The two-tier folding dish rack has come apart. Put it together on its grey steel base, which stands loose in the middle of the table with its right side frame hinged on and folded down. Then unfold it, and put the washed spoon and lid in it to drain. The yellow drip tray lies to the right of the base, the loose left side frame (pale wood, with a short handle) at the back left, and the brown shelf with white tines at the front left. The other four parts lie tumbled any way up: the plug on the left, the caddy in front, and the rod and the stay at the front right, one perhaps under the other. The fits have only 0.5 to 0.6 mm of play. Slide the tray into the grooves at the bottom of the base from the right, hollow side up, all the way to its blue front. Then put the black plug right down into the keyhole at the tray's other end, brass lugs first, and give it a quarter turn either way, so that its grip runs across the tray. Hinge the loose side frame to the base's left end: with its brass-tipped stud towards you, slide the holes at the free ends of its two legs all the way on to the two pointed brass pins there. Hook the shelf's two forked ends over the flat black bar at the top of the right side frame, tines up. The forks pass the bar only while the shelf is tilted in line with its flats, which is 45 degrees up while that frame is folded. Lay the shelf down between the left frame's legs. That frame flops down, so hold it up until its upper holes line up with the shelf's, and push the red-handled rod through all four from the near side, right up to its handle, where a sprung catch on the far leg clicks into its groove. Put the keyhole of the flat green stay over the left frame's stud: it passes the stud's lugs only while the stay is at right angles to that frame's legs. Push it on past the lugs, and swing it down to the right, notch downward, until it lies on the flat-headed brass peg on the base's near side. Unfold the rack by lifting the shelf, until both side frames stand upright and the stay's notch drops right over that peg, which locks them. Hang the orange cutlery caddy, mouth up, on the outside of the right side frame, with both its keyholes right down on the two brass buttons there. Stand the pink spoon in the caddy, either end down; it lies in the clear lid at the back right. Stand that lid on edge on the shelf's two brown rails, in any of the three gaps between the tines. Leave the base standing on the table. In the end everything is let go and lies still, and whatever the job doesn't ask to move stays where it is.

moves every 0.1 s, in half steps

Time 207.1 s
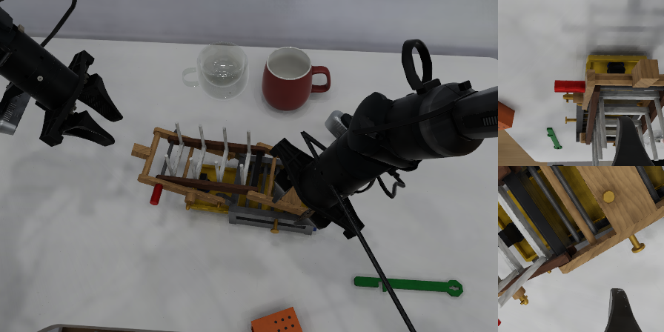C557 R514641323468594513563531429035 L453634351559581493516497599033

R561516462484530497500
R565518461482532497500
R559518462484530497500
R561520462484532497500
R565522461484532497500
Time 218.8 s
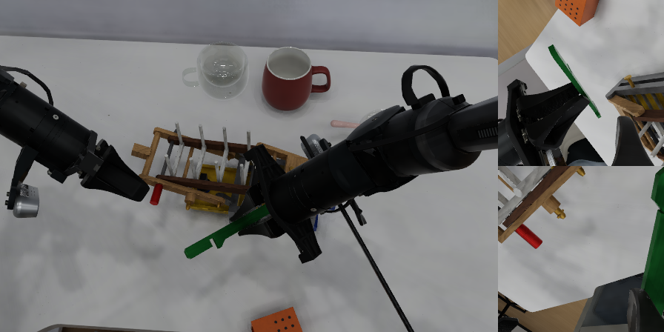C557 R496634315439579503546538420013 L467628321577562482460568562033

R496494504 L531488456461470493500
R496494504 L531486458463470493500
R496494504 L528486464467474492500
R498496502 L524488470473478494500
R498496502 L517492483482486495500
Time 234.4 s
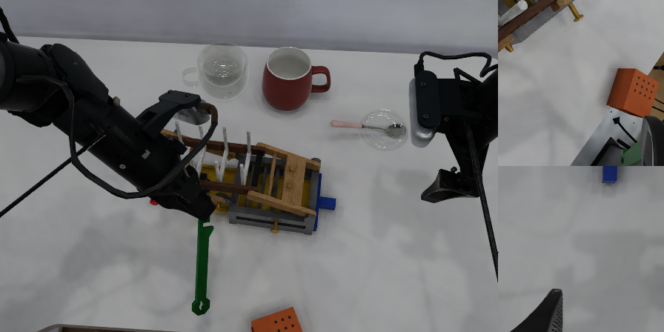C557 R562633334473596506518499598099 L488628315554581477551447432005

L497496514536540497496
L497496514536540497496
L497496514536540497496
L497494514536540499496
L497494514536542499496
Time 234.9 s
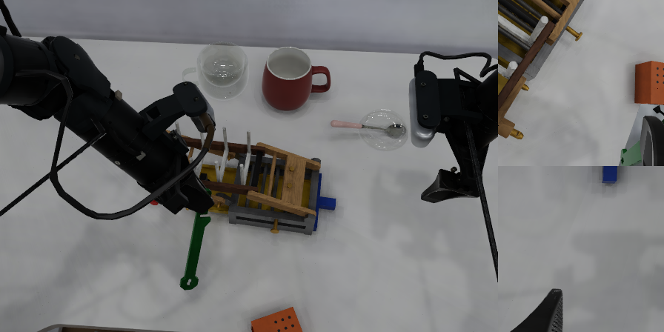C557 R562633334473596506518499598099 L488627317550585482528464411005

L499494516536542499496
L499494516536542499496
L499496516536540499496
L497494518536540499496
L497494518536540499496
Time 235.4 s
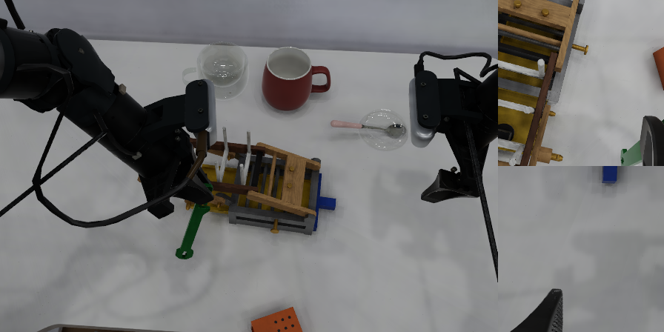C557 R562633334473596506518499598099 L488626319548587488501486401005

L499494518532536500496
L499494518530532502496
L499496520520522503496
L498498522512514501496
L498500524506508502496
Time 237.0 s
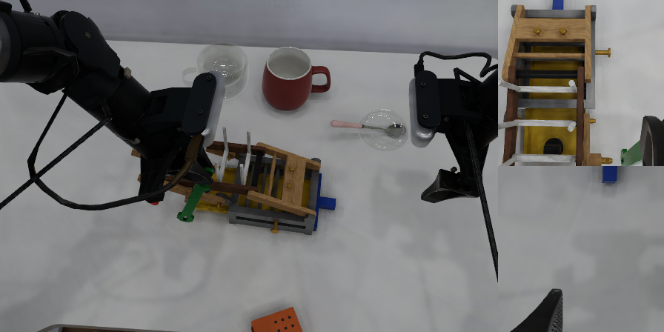C557 R562633334473596506518499598099 L488626325546589493482502402005

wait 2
L500502500500502500496
L500504502500504502496
L500504504
L500504506
L501502508
L501500508
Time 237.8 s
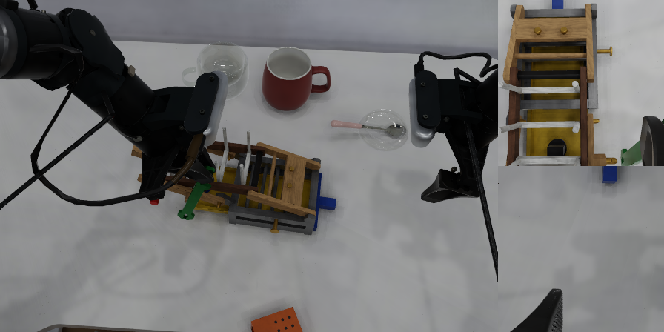C557 R562633334473596506518499598099 L488626326545589493479502402005

L501500508
L501500508
L501500508
L501500508
L501500508
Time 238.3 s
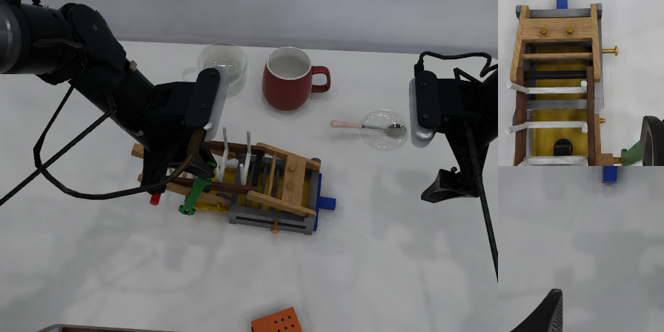C557 R562633334473596506518499598099 L488626328545589493479503402005

L503500508
L503500508
L503498508
L501498512
L499500514
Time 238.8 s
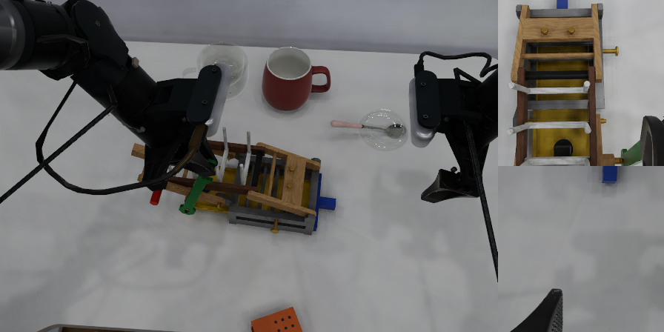C557 R562633334473596506518499598099 L488626328545589491479501402005

L501500512
L505500512
L503500512
L501500512
L499500510
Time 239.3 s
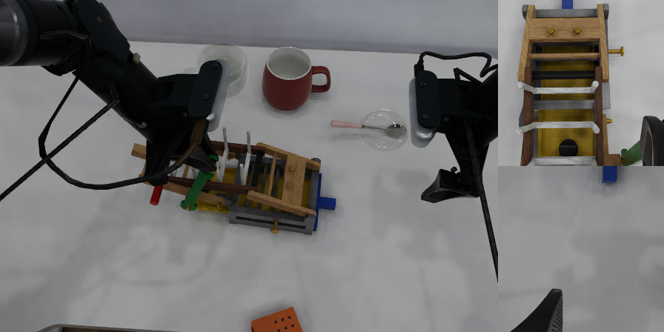C557 R562633334473596506518499598099 L489626330545589492479501402005

L498500506
L500500504
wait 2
L500500504
L500500506
L500500504
hold
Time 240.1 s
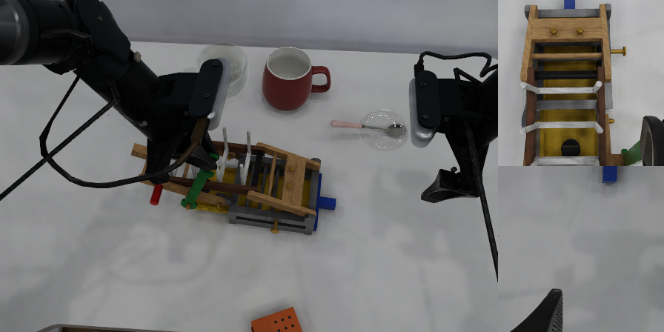C557 R562633334473596506518499598099 L489626331545589492479502402005

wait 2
L526512496503498512509
L551524490506498524500
L549524490506498522500
L555536486506500526500
L557546484504500530500
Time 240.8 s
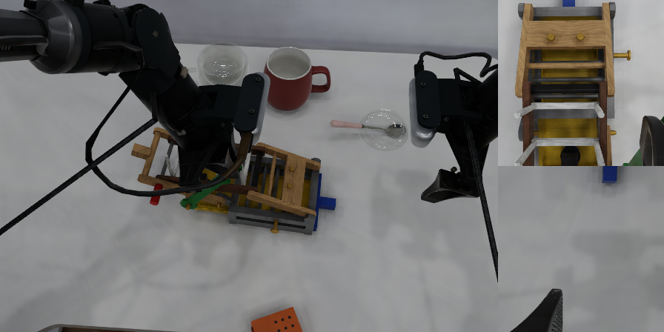C557 R562633334473596506518499598099 L497631329532595494479501402005

L543536489504500524500
L541544487504500526500
L543554489504500530500
L531544490504500524500
L527552488504500528500
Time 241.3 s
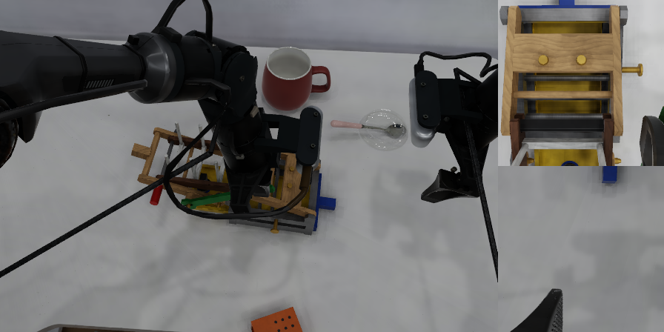C557 R562633334473596506518499598099 L505640328514599498480501402005

L525560490504500532500
L519548491504500526500
L513550489504502524500
L507548491502502522500
L508548493502502522500
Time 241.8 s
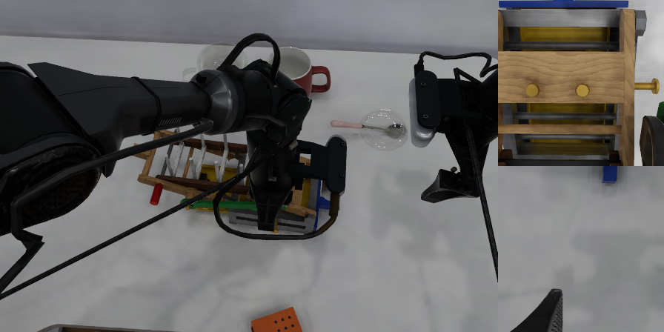C557 R562633334473596506518499598099 L509651327497600501480500402005

L503534492501502516500
L501528492501502512500
L500526494501502510500
L500526494501502510500
L499524492501502508500
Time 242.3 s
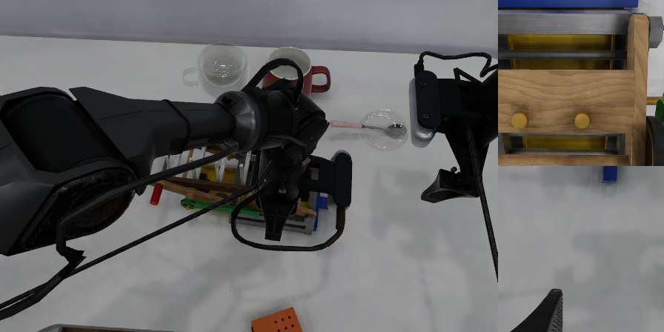C557 R562633334473596506518499598099 L510656327490599502480500402005

L499518492500502506500
L500516494
L500518496
L498520500
L498518500
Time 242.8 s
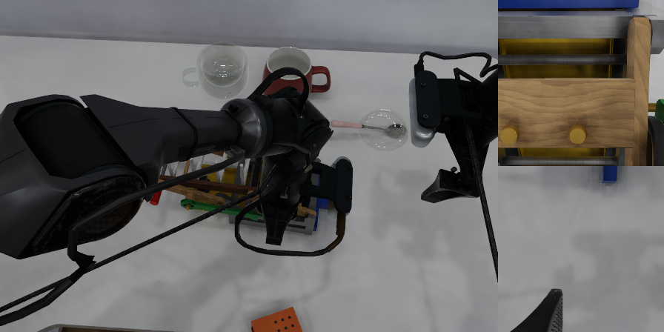C557 R562633334473596506518499598099 L510658327488599502480500402005

L498516500
L498514500
L498512500
L498512500
L498512500
L498510502
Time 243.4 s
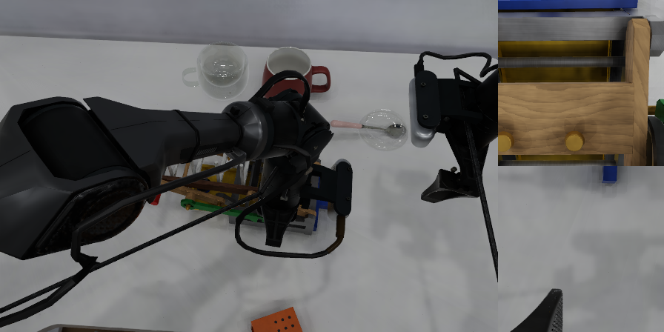C557 R562633334473596506518499598099 L509659327487599502479499402005

L500508502
L500506502
hold
hold
hold
L504500498502500498514
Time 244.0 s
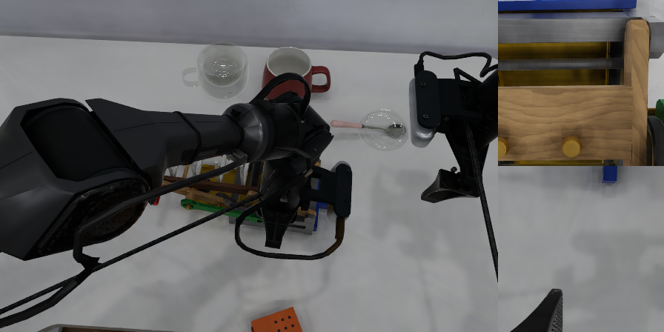C557 R562633334473596506518499598099 L509660326487599502479499402008

L506498494
L504478494500500498496
L500456500500502498495
L486430495
L475404490
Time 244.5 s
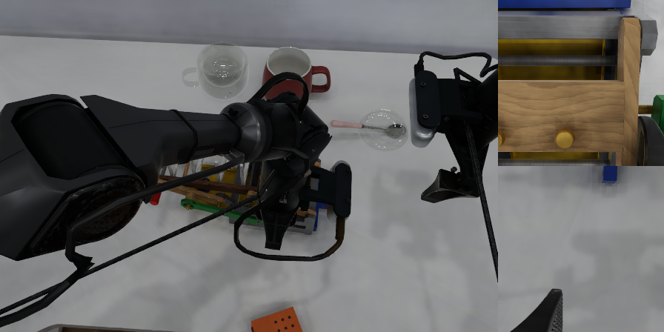C557 R562633334473596506518499598099 L509657326488599502480500402012

L473398488498500502500
L459402487
L445410484
L439418482498502504500
L427434489498502504518
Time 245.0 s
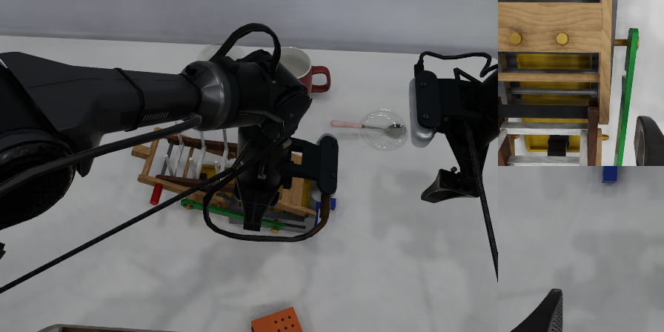C557 R562633334473596506518499598099 L501642325488599503481500402016

L417448494498504504518
L418460498500504502508
R470500504 L416464502
R440502508 L416466504
R421504512 L416466502
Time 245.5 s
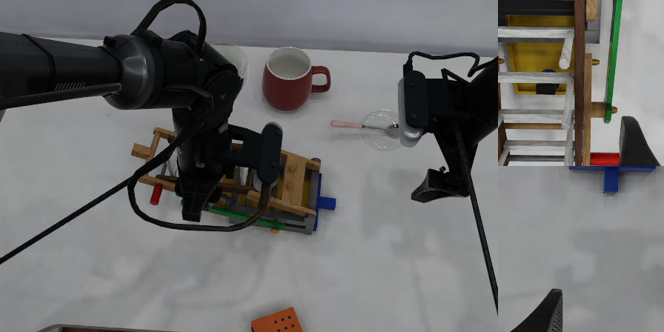C557 R557633334473596506518499598099 L483638326487599502481500402029

R413504514 L416468500
R415502516 L414468500
R419500518 L416470500
R421500516500502498500 L416470500
R421502514 L414470500
